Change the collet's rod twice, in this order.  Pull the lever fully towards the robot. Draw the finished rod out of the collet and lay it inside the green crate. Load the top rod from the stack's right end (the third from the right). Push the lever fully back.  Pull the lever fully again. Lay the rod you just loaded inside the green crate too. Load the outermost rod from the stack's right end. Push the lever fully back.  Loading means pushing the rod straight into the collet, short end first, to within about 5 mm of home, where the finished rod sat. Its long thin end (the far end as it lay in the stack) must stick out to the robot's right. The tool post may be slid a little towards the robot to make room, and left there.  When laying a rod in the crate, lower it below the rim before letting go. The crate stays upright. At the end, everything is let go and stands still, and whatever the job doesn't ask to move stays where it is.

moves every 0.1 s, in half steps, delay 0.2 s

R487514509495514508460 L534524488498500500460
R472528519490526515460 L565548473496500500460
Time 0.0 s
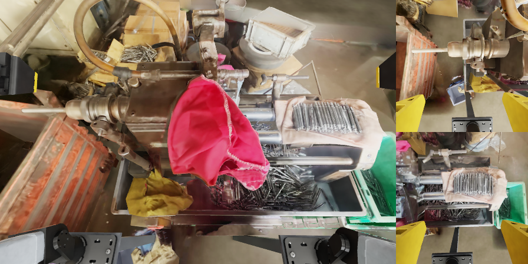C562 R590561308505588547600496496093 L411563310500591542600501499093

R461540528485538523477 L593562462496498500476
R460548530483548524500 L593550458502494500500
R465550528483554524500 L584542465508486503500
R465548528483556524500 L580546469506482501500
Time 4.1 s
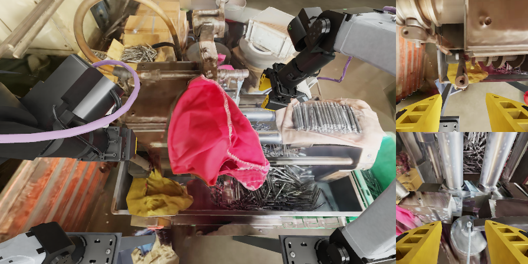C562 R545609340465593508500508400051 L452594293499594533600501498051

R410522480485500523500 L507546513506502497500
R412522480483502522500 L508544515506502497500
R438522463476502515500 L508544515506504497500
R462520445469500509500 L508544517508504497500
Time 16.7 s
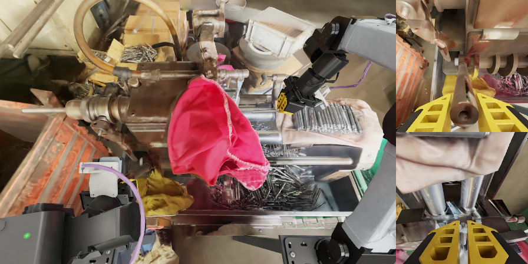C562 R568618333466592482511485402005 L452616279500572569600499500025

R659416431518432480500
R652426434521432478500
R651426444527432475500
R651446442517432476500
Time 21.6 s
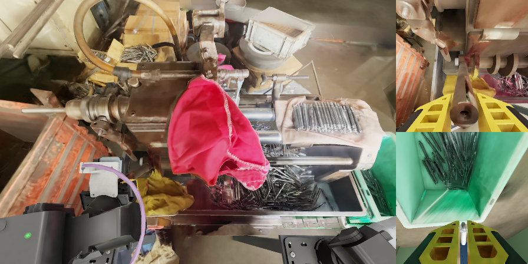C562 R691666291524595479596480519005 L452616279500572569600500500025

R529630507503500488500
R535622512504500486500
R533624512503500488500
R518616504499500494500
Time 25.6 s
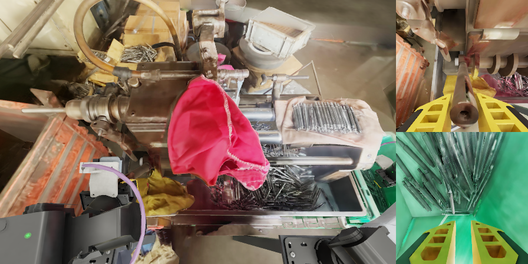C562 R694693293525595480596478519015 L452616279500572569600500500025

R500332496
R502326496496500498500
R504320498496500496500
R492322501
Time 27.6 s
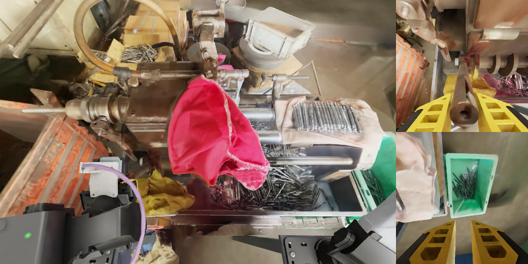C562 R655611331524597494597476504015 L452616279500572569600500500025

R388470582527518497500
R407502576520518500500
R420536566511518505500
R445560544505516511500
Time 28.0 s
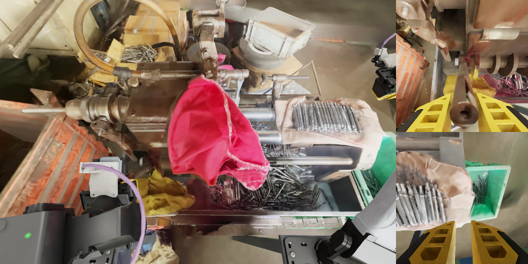C562 R635612343523597498597477500015 L452616279500572569600500500025

R462582530498514514500
R480566518499510512500
R489540511499508508500
R491516507502504504500
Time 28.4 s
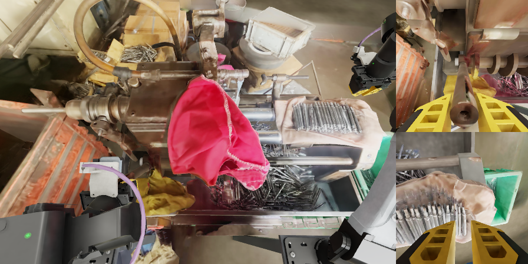C562 R628620348519598497598481494015 L452616279500572569600500500025

R493508507
R493508507
R493508505
R493508505
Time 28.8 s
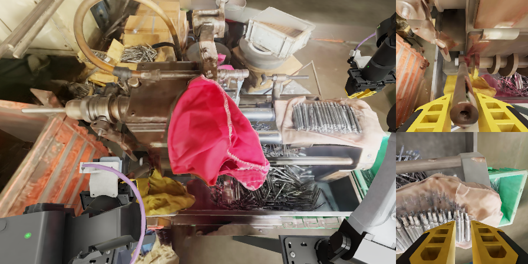C562 R628621348519598497598481493015 L452616279500572569600500500025

R493508505
R493508505
R493508505
R493508505
R493508505
R493508505
R493508505
R493508505
R493508505
R494508503
R496506504
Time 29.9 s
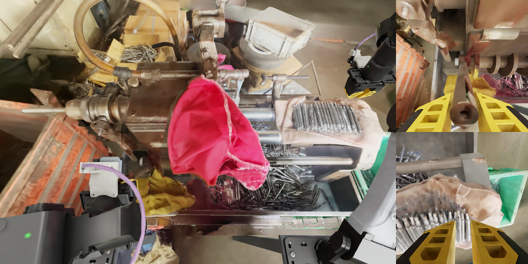C562 R627621349518598498598482492015 L452616279500572569600500500025

R498504502
R500516496498502502500
R503528492494502503500
R503534490492502503500
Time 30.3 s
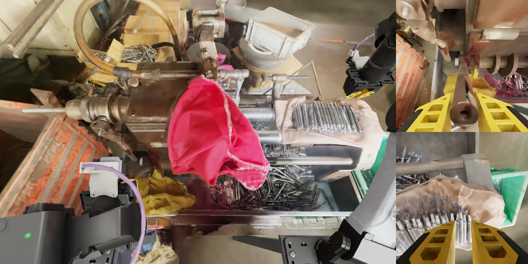C562 R627622349518598498598482492015 L452616279500572569600500500025

R503536490492502503500
R503526490494502501500
R503516492
R503512492
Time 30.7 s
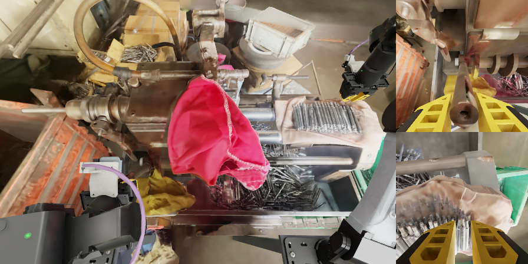C562 R627627349516599495598483492015 L452616279500572569600500500025

R503510492496502502500
R503508494
R503508494
R503504494
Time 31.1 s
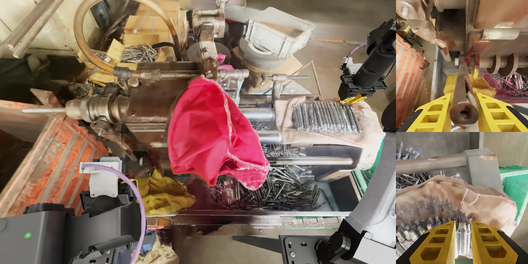C562 R626629348516599494598484492015 L452616279500572569600500500025

R505500494
R505500494
R505500494
R505500494
R503500494
R503500494
R503500492
R503500494
R503500494
R503500492
R503500492
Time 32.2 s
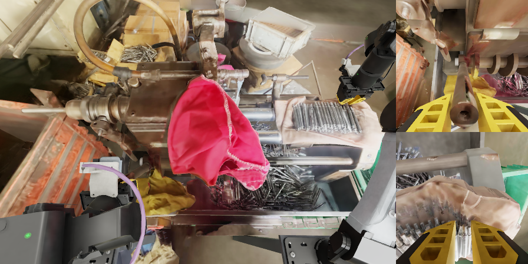C562 R626630349516599494598484492015 L452616279500572569600500500025

R503500492
R503500492
R503500492
R503500494
R503498494
R503498494
R503498494498500500485
R503498494498500500485
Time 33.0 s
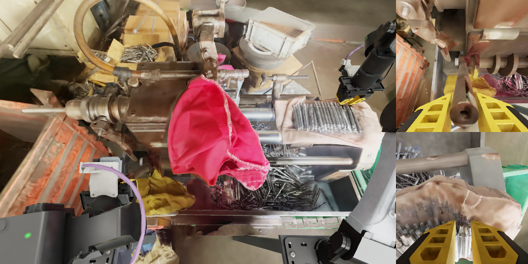C562 R626630348516599493598484492015 L452616279500572569600500500025

R503498494
R503498494
R503498494
R503498494
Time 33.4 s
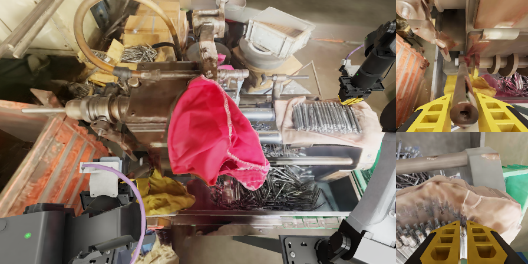C562 R626630348516599493598484492004 L452616279500572569600500500025

R503498494
R503498494
R503498494
R503498494
R503498494
R503498494
R500498496
R500498496
R500498496
R500498496
R500498496
R500498496
R500498496
R500498496
R500498496
R499474494504500500498
R499448492510500501498
R481430492514506502498
R465412492516514502498
R441406502518528502498
R423410506516540504498
R421430501509534505498
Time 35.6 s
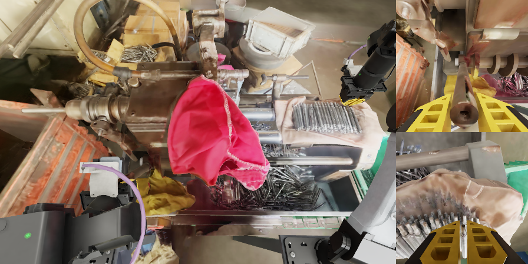C562 R624625346514599495598485485004 L452616279500572569600500500025

R414442496505538507498
R416440495505544507498
R432438494508540505498
R426430496508542503498
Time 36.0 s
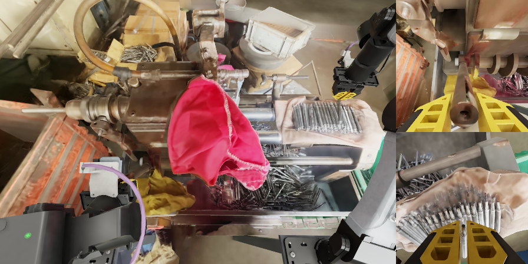C562 R612622347511599493594487470004 L452616279500572569600500500025

R420424497510546503498
R432426498510540503498
R424428500511542505498
R420430497513546508498
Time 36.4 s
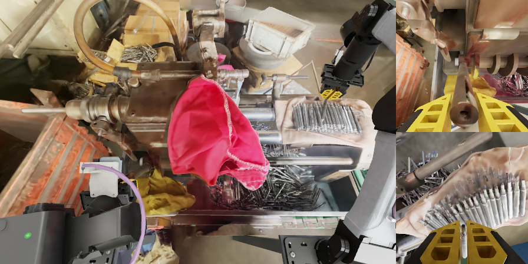C562 R602620347509599489588487455004 L452616279500572569600500500025

R432434496513540506498
R424438496515542510498
R417448491517544514498
R433458490515536512498
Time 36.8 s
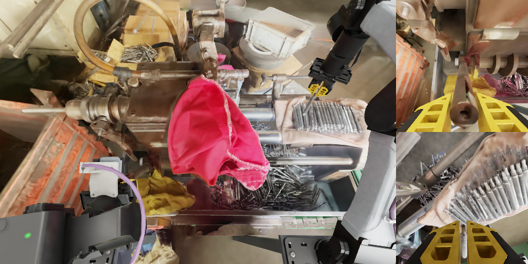C562 R590615348504600491578491438004 L452616279500572569600500500025

R425462502521538514498
R418462513527542515498
R432464513525536513498
R424462518527538515498
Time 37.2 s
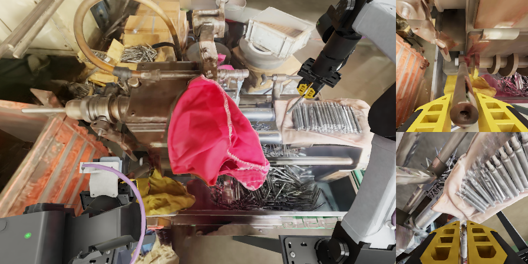C562 R579615345498600492565495424004 L452616279500572569600500500025

R417464521528542515498
R432466517525536515498
R424464518527538515498
R417462521530542517498
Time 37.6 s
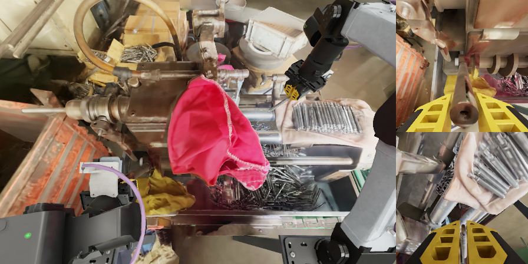C562 R568616345492600497552502415004 L452616279500572569600500500025

R432462519527536515498
R437470521523524515498
R447480526517514514498
R464484520513510511498
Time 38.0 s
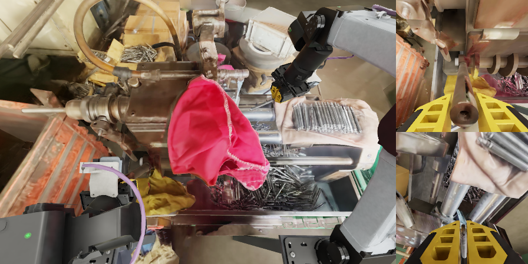C562 R558616345488599504538509408004 L452616279500572569600500500025

R462488514511504509498
R462496512507502509498
R461502508505502509498
R469500509505500509498
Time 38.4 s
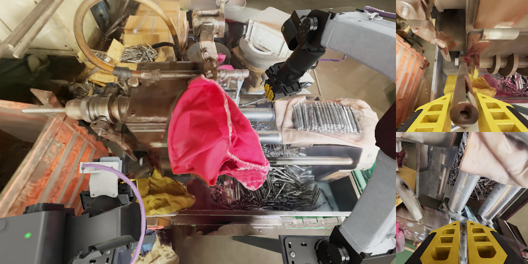C562 R554616346486599507535511407004 L452616279500572569600500500025

R471506507503500508498
R475510507503500506498
R473512505501500506498
R472516503501500506498
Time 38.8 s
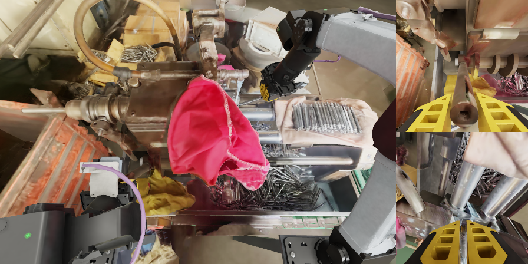C562 R551616346484598507534513407004 L452616279500572569600500500025

R472516503499500506498
R471514505501500506498
R477510508501500506498
R481506508503500506498
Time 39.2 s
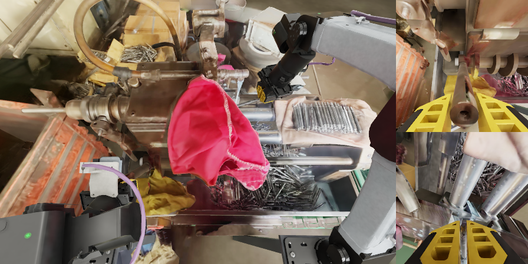C562 R548618346483598506534512407004 L452616279500573569600500500025

R485502506
R487502507
R487502505
R487502505
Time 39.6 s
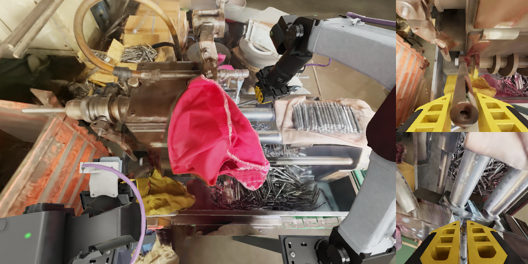C562 R548619346482598506534512407004 L452616279500573569600500500025

R489500505
R489500507
R487500507
R487500505
R487500505
R489500505
R489500505
R480496500502502502498
R472490495500504502498
R472490495
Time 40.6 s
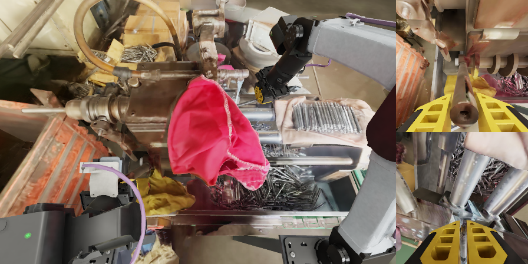C562 R547619346482598506533512407004 L452616279500573569600500500025

R473490493
R476490495500500502498
R478490496502498500498
R476490495
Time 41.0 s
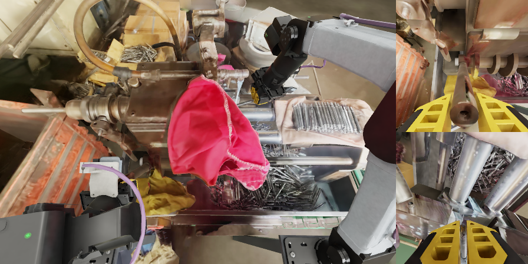C562 R544619345482598505533511406004 L452616279500573569600500500025

R484492498
R494496501
R498496502
R498496502
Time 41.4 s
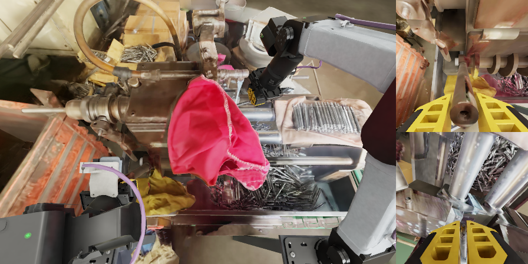C562 R542619345482598505533511406004 L452616279500573569600500500025

R498496502
R498496502
R498496502
R498496502
R498496502
R498496502
R498496502
R498494502
R498494502
R498494502
R498494502
R496492498502492502497
R492490495502486504497
R494492495502486504497
R493492493502486504497
R493492491500488502497
R491492489498490500497
